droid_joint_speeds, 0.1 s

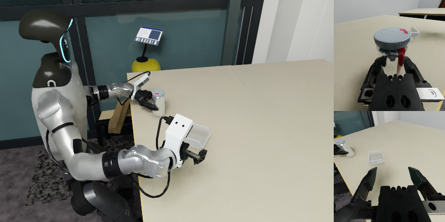R joints -30 -55 -8 20 30 30 63, 369 -242 159, 70 63 -32, 66 -75 -1, 82. L joints -8 27 7 7 -18 9 -48, 341 147 47, 75 -64 -19, -65 -76 1, 53. Camera 184 -802 689, 16 80 -57, 98 -19 0

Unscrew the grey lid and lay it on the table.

[0.22, -0.02, -0.04, -0.97, 0.24, 0.66, -0.33, 0.00, 0.09, 0.05, 0.02, -0.79, -0.10, 0.66, 0.23, 0.86]
